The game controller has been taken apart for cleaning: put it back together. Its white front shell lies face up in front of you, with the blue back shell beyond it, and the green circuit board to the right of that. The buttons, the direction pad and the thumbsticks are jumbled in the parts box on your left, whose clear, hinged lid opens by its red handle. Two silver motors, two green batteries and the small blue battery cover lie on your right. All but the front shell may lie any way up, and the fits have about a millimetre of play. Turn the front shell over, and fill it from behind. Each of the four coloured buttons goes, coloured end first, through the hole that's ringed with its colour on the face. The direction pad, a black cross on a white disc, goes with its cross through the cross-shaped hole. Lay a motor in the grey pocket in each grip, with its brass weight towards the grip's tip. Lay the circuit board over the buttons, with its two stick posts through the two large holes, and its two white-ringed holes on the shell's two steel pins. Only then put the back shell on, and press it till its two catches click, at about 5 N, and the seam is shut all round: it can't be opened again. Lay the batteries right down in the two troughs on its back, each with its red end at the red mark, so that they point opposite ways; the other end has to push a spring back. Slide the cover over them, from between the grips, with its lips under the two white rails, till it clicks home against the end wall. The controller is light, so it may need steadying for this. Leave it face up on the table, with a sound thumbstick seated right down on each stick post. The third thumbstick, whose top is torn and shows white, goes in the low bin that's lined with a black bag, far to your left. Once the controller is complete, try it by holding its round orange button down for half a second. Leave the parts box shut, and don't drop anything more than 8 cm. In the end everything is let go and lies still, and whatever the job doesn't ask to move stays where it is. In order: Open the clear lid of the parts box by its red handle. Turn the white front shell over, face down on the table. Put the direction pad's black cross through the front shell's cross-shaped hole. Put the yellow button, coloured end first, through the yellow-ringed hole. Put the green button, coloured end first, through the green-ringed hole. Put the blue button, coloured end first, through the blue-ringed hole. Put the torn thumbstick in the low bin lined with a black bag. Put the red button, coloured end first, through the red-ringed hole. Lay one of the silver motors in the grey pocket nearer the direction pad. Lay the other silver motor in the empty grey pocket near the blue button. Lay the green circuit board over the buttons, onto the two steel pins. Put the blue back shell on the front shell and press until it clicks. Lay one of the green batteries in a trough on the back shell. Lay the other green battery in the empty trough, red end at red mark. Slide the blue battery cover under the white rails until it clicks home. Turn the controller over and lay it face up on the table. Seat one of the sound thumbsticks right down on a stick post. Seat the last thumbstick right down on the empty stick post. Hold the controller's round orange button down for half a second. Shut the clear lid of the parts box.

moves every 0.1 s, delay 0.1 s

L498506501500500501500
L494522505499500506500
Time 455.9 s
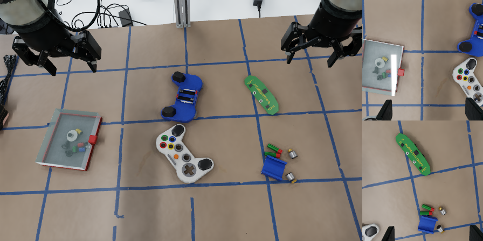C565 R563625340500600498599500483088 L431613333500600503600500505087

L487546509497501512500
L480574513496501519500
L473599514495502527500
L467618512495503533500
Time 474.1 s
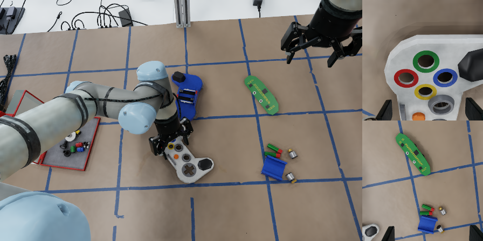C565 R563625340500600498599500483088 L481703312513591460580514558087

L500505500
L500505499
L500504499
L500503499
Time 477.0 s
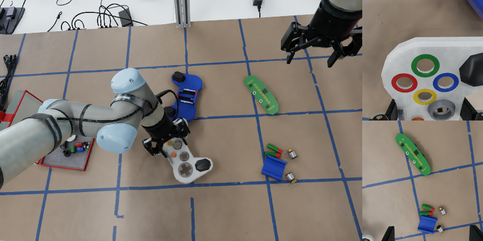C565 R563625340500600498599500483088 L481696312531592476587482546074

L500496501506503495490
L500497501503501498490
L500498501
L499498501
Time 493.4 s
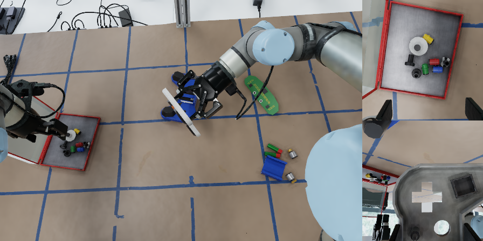C565 R484662330426544449559507420074 L390670315500600500600500504087

R502489500520478488490
R502488500520478488490
R502488501520478488490
R501491501516483491490
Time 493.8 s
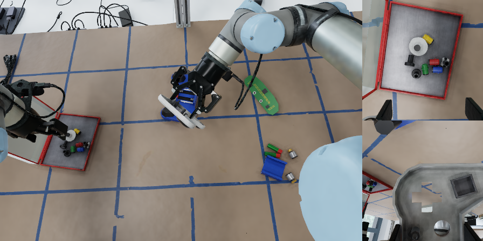C565 R485660329441559445574513434074 L390670315500600500600500504087

R501494501511488494490
R500496501506493496490
R500498501503496498490
hold
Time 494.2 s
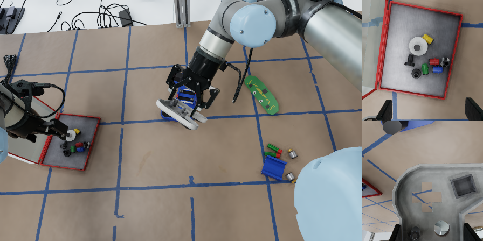C565 R485658330451568446582515444074 L390671315500600500600500504087

hold
hold
hold
hold
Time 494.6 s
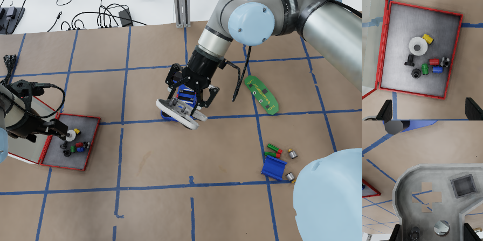C565 R485657330452569446583515446074 L390671315500600500600500504087

R500503498501500500490
R499510495503498499490
R497521491506495497490
R496533486511491494490
R495545482515487491490
R494556478520484489490
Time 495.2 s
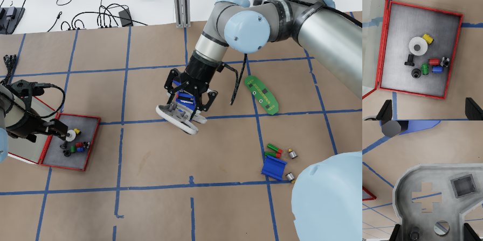C565 R484662328456573447585515450074 L390671315500600500600500504087

R494563476524482487490
R494567475527480486490
R494567475530480486490
R494565476532480486490
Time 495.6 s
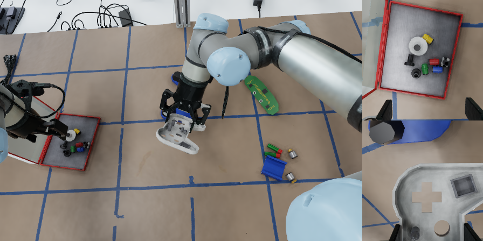C565 R483677322472585456593513466074 L390671315500600500600500504087

R495559477534481486490
R496552478535482487490
R497543479535484488490
R498533480534485489490
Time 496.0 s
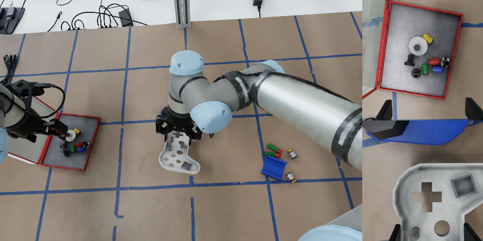C565 R482693316488597478599509485074 L390671315500600500600500504087

R499524480532488491490
R500515482530490493490
R501509484526492494490
R501504486521494496490
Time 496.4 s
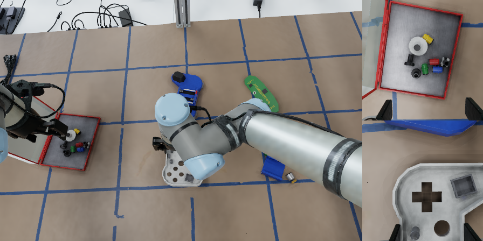C565 R481700312497600504600503498074 L390671315500600500600500504087

R502501490516496497490
R501499493510497499490
R501498496506499500490
R501498498503499500490
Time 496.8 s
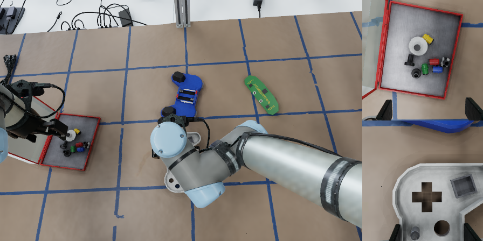C565 R482701309500598519600500503074 L390671315500600500600500504087

R500498499
hold
hold
hold
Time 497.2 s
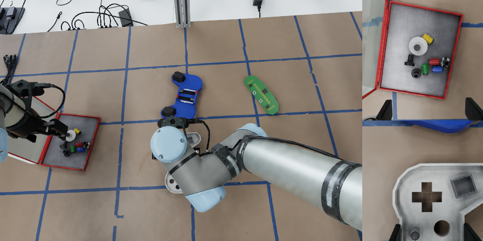C565 R482701309500598521600500504074 L390671315500600500600500504087

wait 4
R500502500
R500503501
R500504501501501500490
R501505501
R500505502
R501505501
R501505500
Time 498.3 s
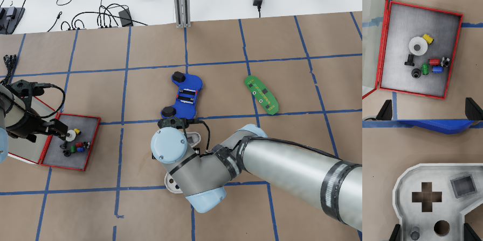C565 R482701309499598522600500503074 L390671315500600500600500504087

R501505500
R500505499
R500505500
R500505500
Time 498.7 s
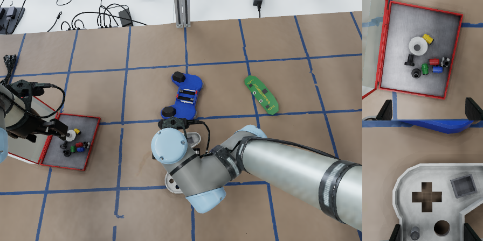C565 R482702309499598522600500503074 L390671315500600500600500504087

R500505499
R500506499
R500506499
R501505499
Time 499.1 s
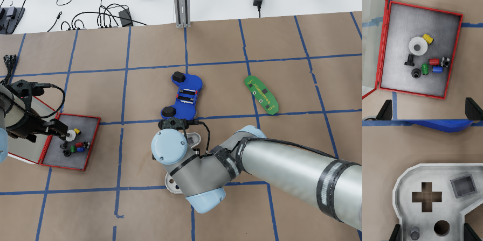C565 R482703309499598522600500503074 L390671315500600500600500504087

R501504500
R501503500
hold
hold
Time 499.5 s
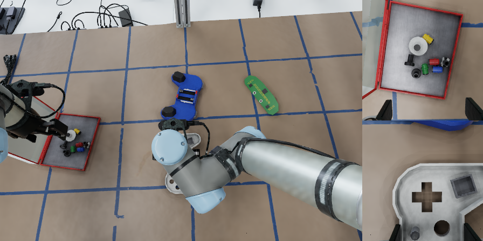C565 R482704309499598522600500503074 L390671315500600500600500504087

hold
hold
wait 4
R499499500500500501514
R499499500500500501514
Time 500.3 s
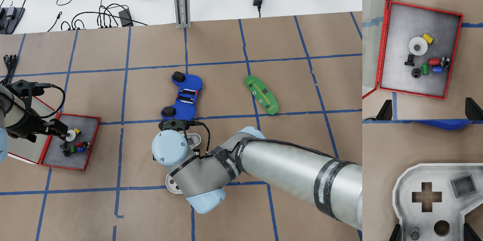C565 R482704309500598522600500503074 L390671315500600500600500504087

R499493500500500501514
R499487500500500500514
R500481500500500500514
R500477500
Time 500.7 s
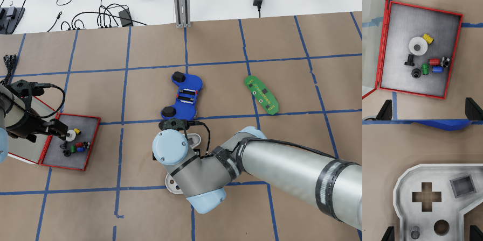C565 R482703309499598522600500503088 L390671315500600500600500504087

R500475500
R500480500
R500486500
R499491500
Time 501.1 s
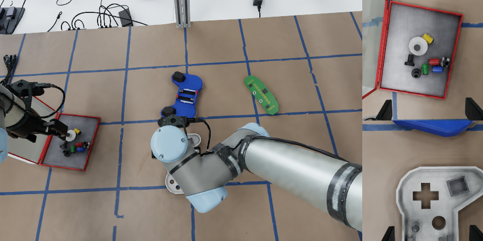C565 R482698309499598521600500503087 L390671315500600500600500504087

R499495500
R499497500
hold
hold
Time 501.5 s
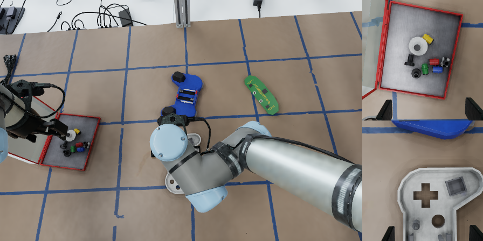C565 R482696309499598522600500503087 L390671315500600500600500504087

hold
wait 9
L499503502500503500500
L497508506497510502500
L494517513494520504500
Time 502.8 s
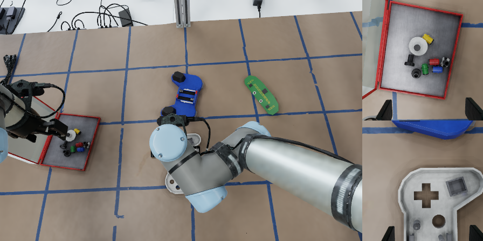C565 R482697309499598522600500503087 L390671315500600500600500503087

L491527520490532507500
L489537527487542508500
L488545531484550509500
L489550534482553509500
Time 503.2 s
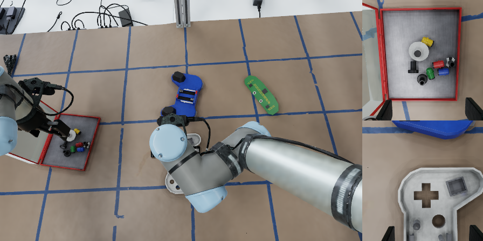C565 R482697309499598522600500503087 L388676319494600493598504480087

L492551533481552508500
L494547529482546507500
L497538522486536505500
L498526515490524503500
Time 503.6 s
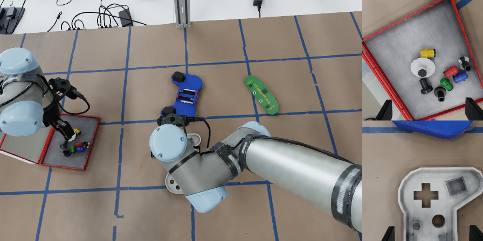C565 R482697309499598522600500503087 L385688327482597483580504441087

L499516509494514502500
L500508505497507501500
L500504502499504501500
L500502501
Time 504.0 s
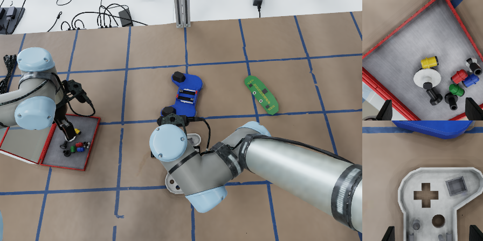C565 R482697309499598522600500503087 L385692330478595480570502429087

hold
hold
L501502499
L501501499
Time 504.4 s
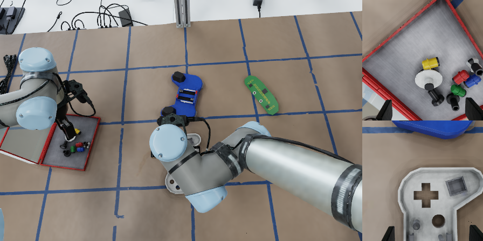C565 R482697309499598522600500503087 L385693330477595481569502428087

hold
hold
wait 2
L500500500500499499460
L500500500500499499460
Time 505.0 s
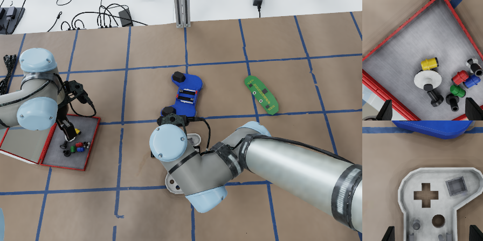C565 R482697309499598522600500503087 L385693330477595481569502428087

L500502500499496499460
L499505500498494499490
L499507500498491499474
L499507500498492499488
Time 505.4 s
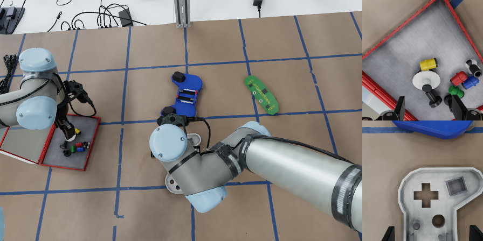C565 R482697309499598522600500503087 L385694330478595479571501430053

L500507500499494499500
L500507501499496499500
L500507501
L499507501
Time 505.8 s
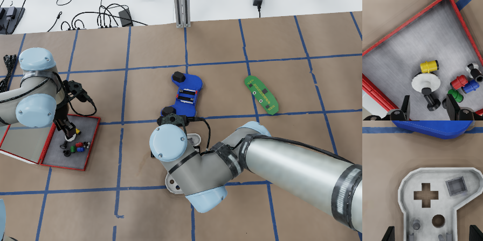C565 R482697309499598522600500503087 L385695330480595477575499434048

L499506501
L499506501
L499505501
L499505501
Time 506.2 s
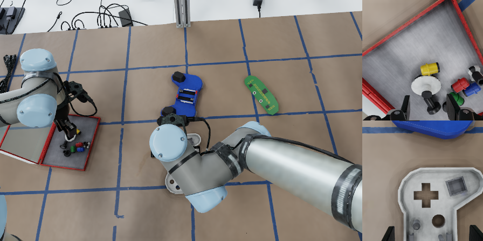C565 R482697309499598522600500503087 L385697330481595476575499434048

L499505500
L499505500
L499505500
L499505500
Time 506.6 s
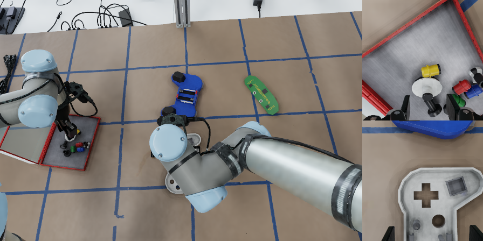C565 R482697309499598522600500503087 L385698330481595476575499434048

L500505500
L500505500
L500505500
L500505500
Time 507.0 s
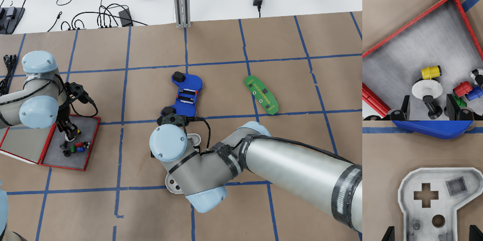C565 R482697309499598522600500503087 L385699330481595476575499434048

L500504500
L500503500
L500502500
hold
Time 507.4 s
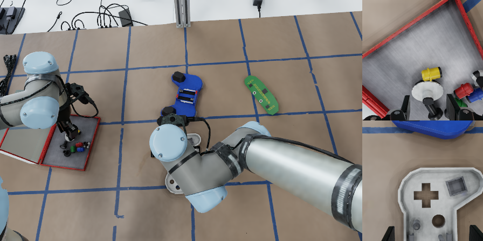C565 R482697309499598522600500503087 L385700330481595476575499434048

hold
hold
L500500500500500501460
L500500500500500501460
L500500500500500501460
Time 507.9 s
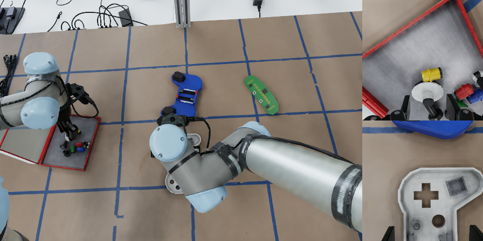C565 R482696309499598522600500503087 L385700330481595476575499434048

hold
L500500500500500500465
L500500500500500500479
L500500500500500499487
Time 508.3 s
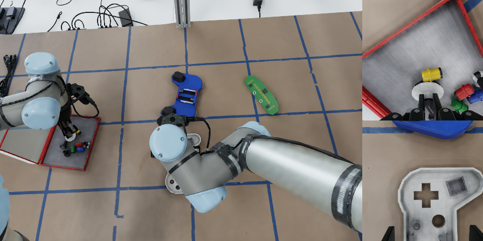C565 R482696309499598522600500503087 L385700330480595476575500434013

L500500500500500499487
R504500501 L500500500500500499487
R514499504500498499500
R530498508499496498500
R550497512497494497500
R569496514496492496500
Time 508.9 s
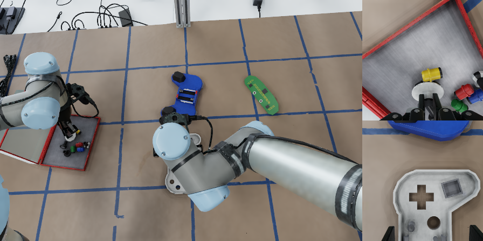C565 R485696310499598521600500504087 L385700330481595477575499434013

R587495513494490495500
R602495509493488494500
R612496503492486494500
R619497496492484495500
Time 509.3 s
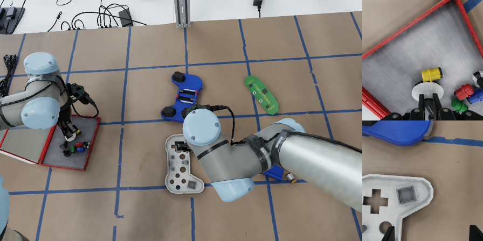C565 R504695314502598517599496512087 L385700330481595477575499434013

R620499487491483496500
R618500478491483497500
R613502469491483498500
R604504462491484500500
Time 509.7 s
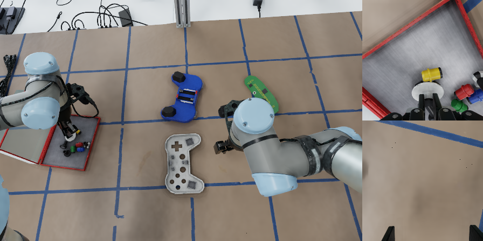C565 R533694312504599511596493526087 L385700330481595477575499434013

R593505458491484501500
R581507456492485502500
R568507457493486502500
R555507460495488502500
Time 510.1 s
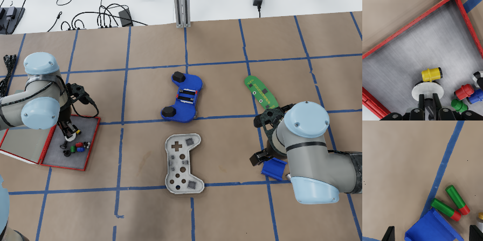C565 R556695304503600504592496539087 L385700330481595477575499434013

R542507466496491502500
R529505474497493502500
R517504483498496502500
R509503489499497501500
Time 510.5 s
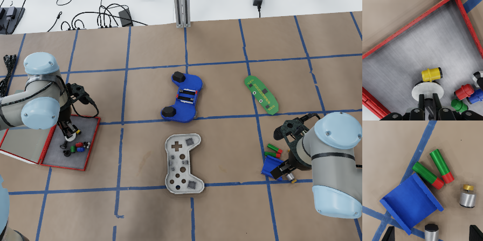C565 R568696296501600501588499547087 L385700330481595477575499434013

R504502494
R502501496
R501501498
hold
